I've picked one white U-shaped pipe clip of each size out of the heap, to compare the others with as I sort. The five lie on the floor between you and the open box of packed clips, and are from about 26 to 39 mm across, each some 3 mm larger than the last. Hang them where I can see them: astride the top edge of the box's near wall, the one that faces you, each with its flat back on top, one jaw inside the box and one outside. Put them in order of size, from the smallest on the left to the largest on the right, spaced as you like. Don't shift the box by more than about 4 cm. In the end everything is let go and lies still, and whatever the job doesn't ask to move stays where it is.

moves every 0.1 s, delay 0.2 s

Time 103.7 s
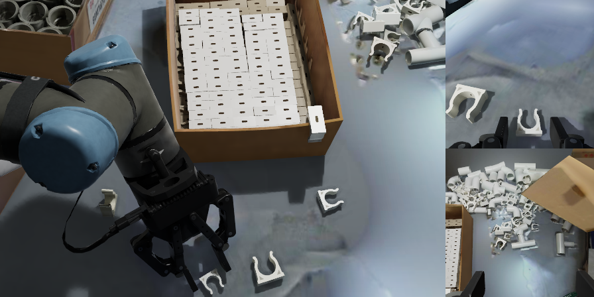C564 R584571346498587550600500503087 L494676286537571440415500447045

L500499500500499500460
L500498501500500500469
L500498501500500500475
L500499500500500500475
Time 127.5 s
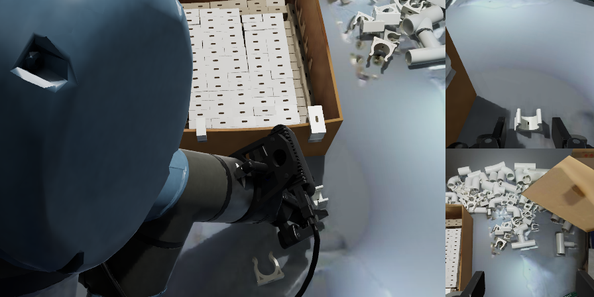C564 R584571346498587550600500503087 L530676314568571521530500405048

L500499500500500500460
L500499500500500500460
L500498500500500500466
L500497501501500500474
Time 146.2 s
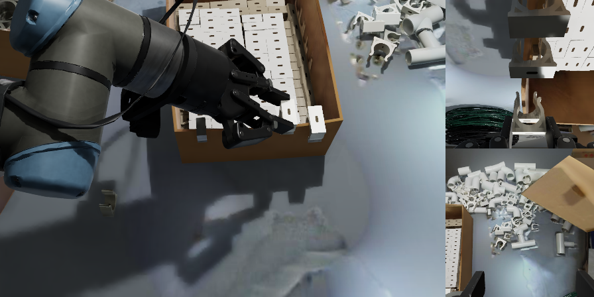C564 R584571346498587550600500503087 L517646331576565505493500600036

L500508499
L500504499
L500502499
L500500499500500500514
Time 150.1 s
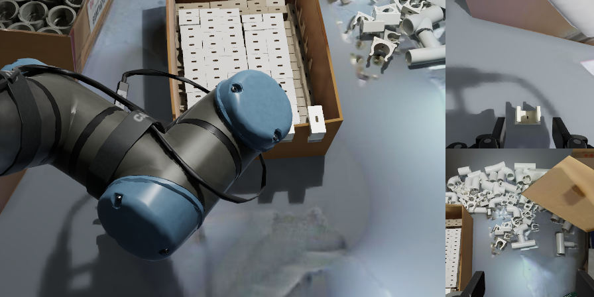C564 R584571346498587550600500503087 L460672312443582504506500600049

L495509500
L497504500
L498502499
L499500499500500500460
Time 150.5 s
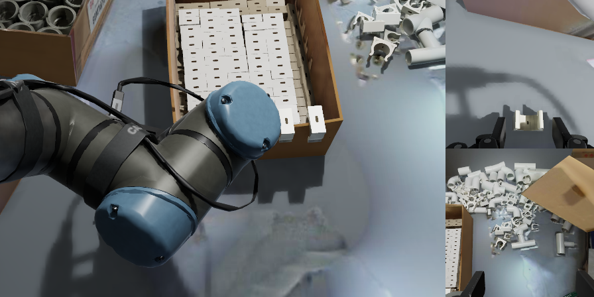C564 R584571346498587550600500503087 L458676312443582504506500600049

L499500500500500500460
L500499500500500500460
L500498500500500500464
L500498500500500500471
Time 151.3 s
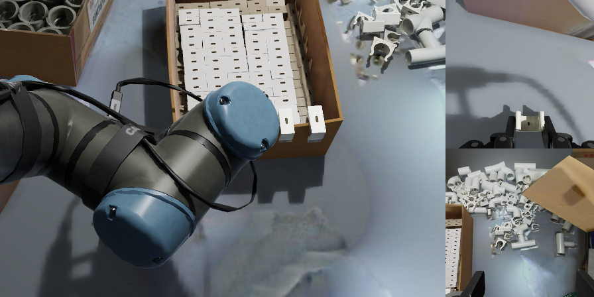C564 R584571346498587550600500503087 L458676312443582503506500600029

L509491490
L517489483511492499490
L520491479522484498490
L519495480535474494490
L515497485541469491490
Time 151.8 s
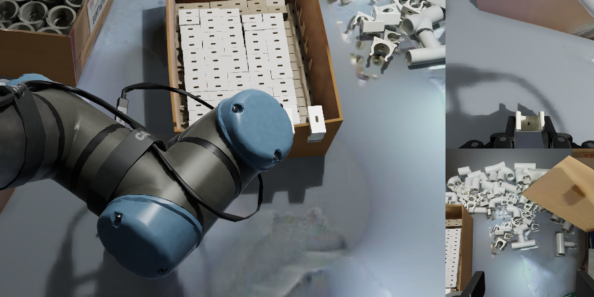C564 R584571346498587550600500503087 L462673308443582506500492600029

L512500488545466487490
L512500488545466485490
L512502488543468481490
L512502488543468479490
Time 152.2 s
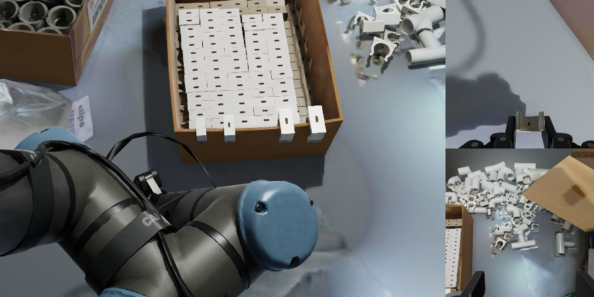C564 R584571346498587550600500503087 L468672302446580527460447575029

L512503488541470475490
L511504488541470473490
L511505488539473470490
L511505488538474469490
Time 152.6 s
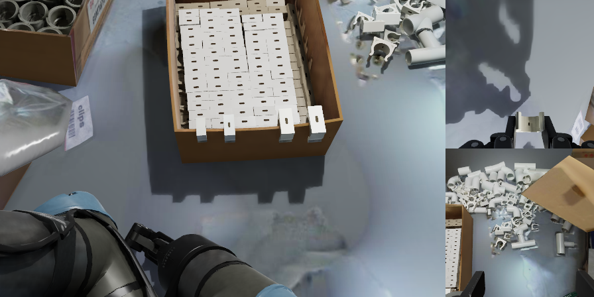C564 R584571346498587550600500503087 L472673298452573549424438517029

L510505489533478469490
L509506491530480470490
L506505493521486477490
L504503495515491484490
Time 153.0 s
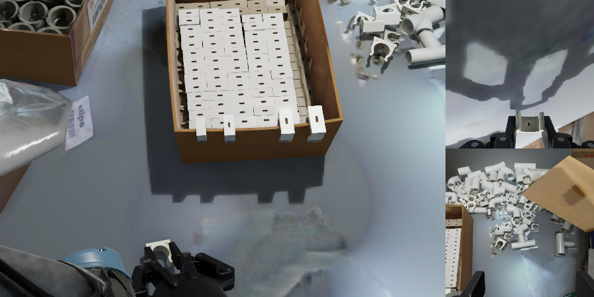C564 R584571346498587550600500503087 L476674294460562567408476468029

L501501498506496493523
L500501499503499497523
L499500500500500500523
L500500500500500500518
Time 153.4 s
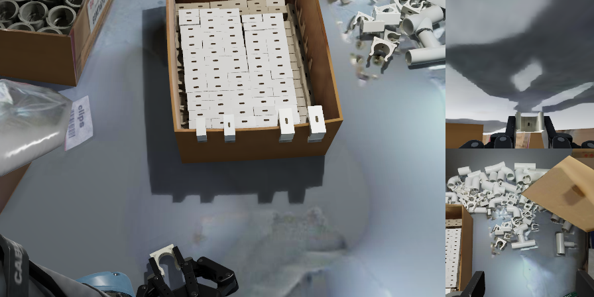C564 R584571346498587550600500503087 L478675293463557573410500455031

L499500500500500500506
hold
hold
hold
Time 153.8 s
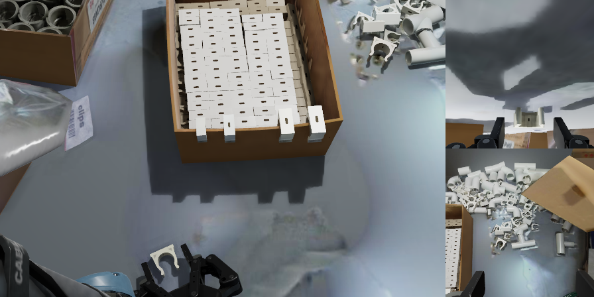C564 R584571346498587550600500503087 L478675293464557573410500456051

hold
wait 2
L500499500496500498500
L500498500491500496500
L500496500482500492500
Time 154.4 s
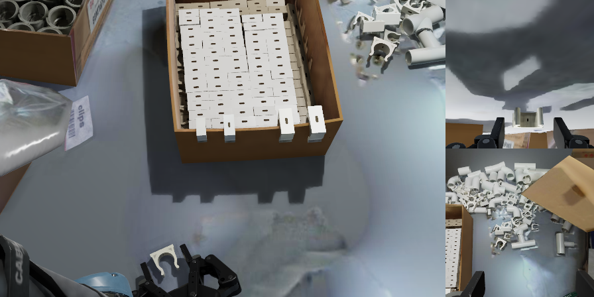C564 R584571346498587550600500503087 L478676293464558573410500456051

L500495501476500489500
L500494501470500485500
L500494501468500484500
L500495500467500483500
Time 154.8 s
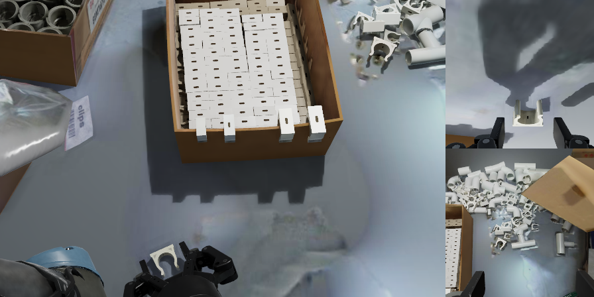C564 R584571346498587550600500503087 L478674293471577557410499456051

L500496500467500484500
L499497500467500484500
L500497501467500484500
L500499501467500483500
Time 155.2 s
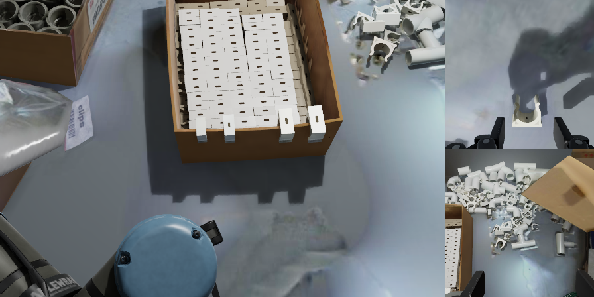C564 R584571346498587550600500503087 L478673293490598519410499456051

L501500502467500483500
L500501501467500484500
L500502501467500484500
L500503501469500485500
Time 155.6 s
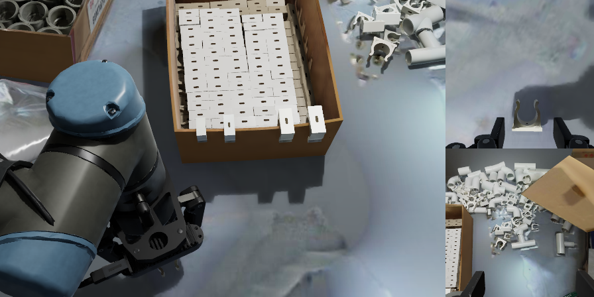C564 R584571346498587550600500503087 L478673293511597477410500456051

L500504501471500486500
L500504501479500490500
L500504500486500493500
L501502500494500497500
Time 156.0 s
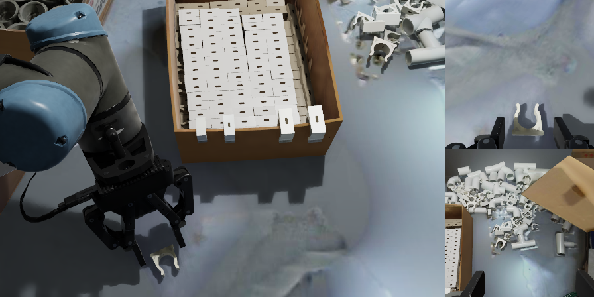C564 R584571346498587550600500503087 L477674293528577443410500456051

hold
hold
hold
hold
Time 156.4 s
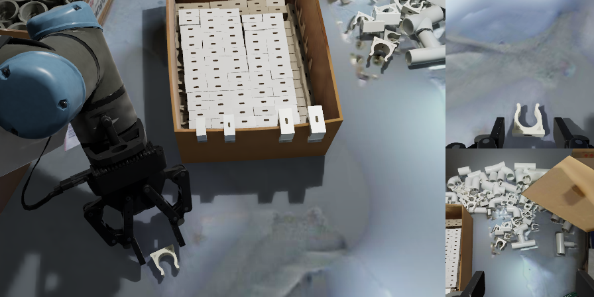C564 R584571346498587550600500503087 L478674293531571436410500456051

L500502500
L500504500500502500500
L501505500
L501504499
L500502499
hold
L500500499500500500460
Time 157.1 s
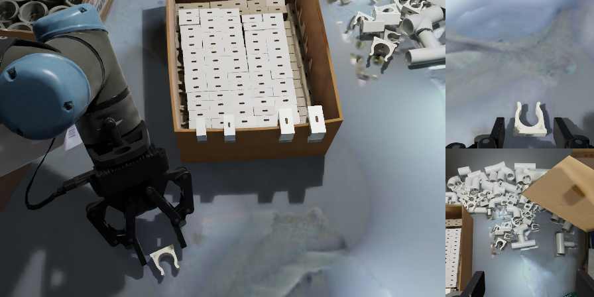C564 R584571346498587550600500503087 L478676293530571436410500457051

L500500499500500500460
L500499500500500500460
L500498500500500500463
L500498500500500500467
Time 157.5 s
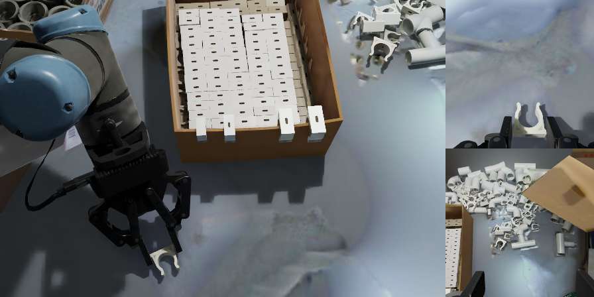C564 R584571346498587550600500503087 L478676293530571436410500457035

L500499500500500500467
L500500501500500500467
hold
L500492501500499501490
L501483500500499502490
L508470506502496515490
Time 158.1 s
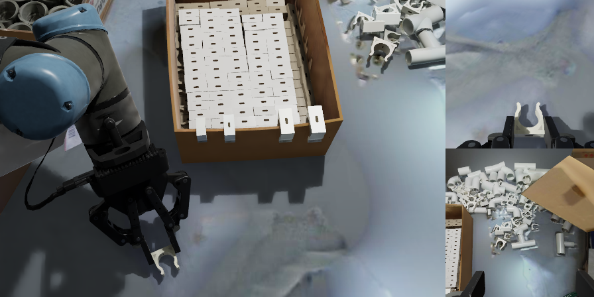C564 R584571346498587550600500503087 L478675293530571436410500457032

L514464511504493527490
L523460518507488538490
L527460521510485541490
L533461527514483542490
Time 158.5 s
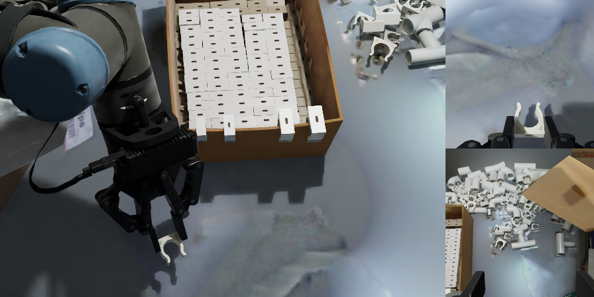C564 R584571346498587550600500503087 L481665296517578439415481451032

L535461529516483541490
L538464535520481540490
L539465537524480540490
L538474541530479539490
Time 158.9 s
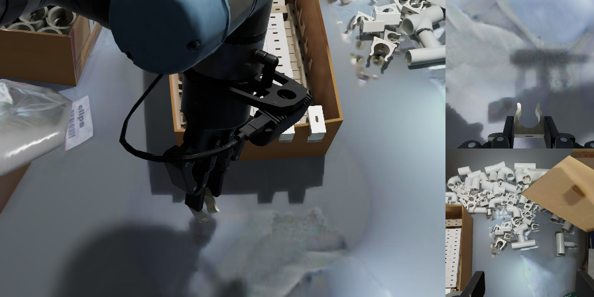C564 R584571346498587550600500503087 L493650306484587454446453430032

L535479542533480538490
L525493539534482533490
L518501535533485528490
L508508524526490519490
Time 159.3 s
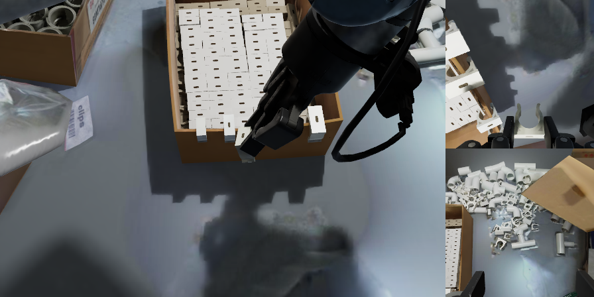C564 R584571346498587550600500503087 L506640321449583478490469406032

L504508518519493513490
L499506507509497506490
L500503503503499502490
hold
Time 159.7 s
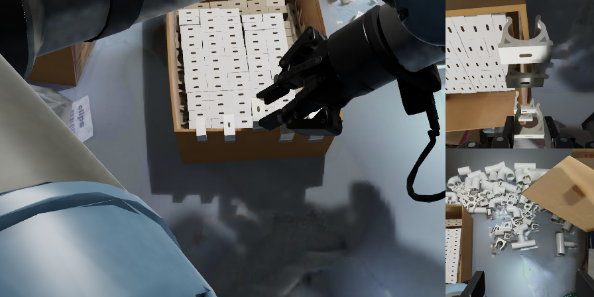C564 R584571346498587550600500503087 L509642330432573495506499400032

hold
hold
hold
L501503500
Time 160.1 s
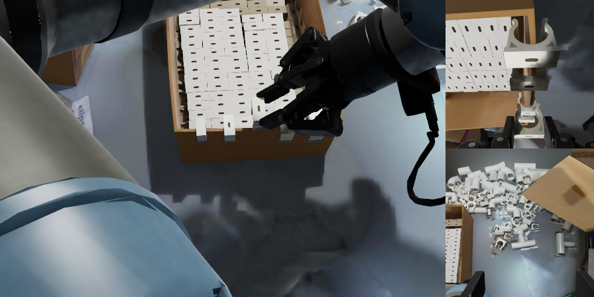C564 R584571346498587550600500503087 L509643330431573495507500400032

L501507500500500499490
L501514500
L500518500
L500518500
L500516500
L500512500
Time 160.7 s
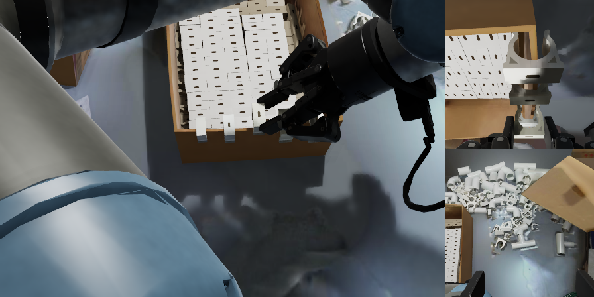C564 R584571346498587550600500503087 L510647330432573495507500400032

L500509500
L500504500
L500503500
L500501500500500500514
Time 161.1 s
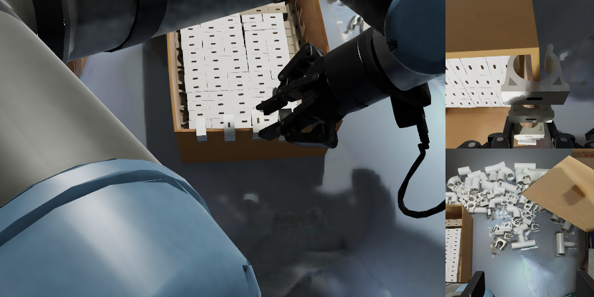C564 R584571346498587550600500503087 L510651330432573495507500400032

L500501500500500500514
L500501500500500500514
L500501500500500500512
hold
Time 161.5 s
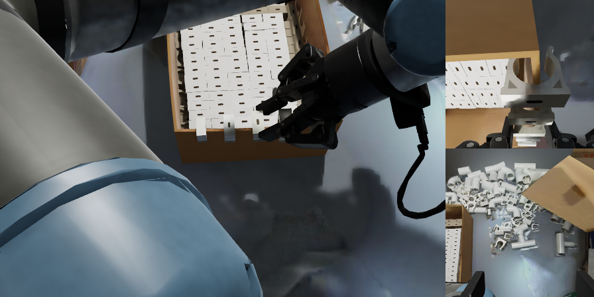C564 R584571346498587550600500503087 L510651330432573495507500400040

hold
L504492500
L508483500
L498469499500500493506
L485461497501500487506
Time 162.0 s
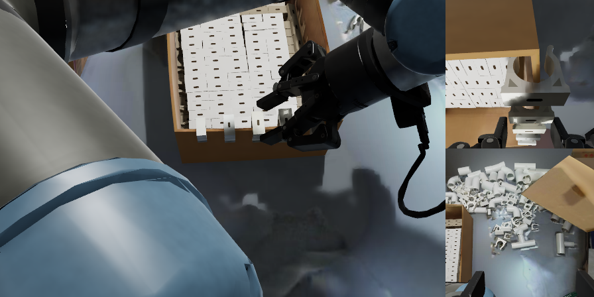C564 R584571346498587550600500503087 L510650330432573495507500400046

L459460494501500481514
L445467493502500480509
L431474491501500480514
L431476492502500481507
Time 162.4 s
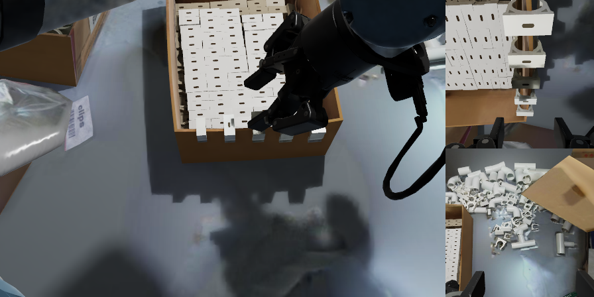C564 R584571346498587550600500503087 L502637329445583496507500400056

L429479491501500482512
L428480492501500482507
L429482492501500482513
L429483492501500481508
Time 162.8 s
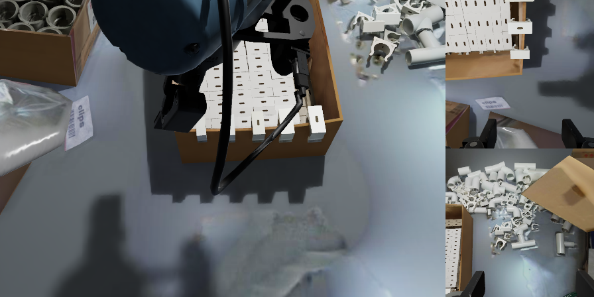C564 R584571346498587550600500503087 L476629325467594498507500400069

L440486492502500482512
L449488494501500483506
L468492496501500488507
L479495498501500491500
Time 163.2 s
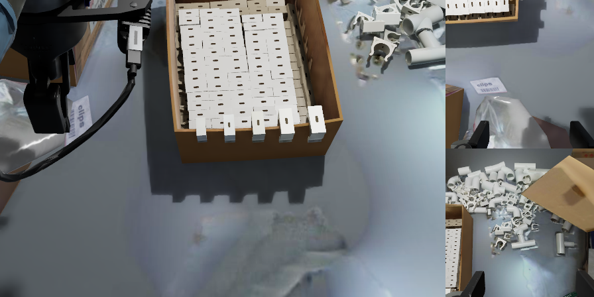C564 R584571346498587550600500503087 L452623322490599499507500400082

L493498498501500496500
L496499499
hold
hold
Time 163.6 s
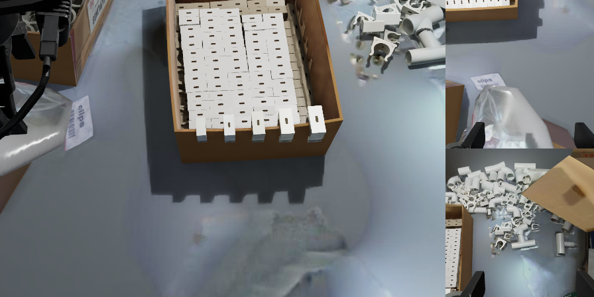C564 R584571346498587550600500503087 L445622321500600500507500400087

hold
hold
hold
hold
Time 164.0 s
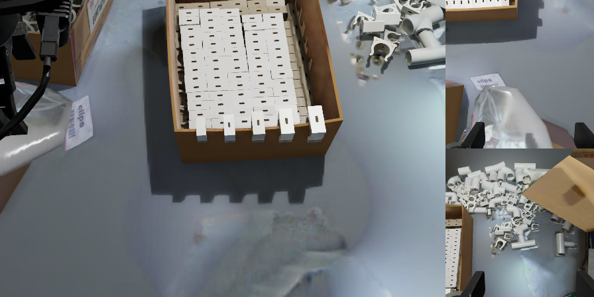C564 R584571346498587550600500503087 L445622321500600500507500400087

hold
hold
hold
hold
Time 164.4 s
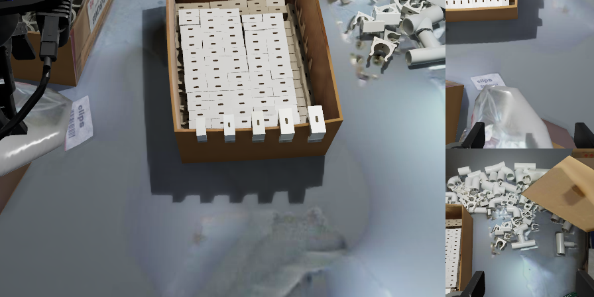C564 R584571346498587550600500503087 L445622321500600500507500400087

hold
hold
hold
hold
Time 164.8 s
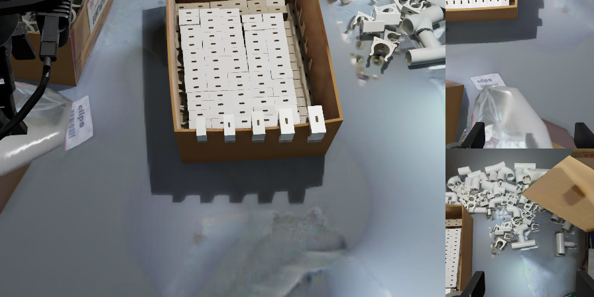C564 R584571346498587550600500503087 L445622321500600500507500400087

done
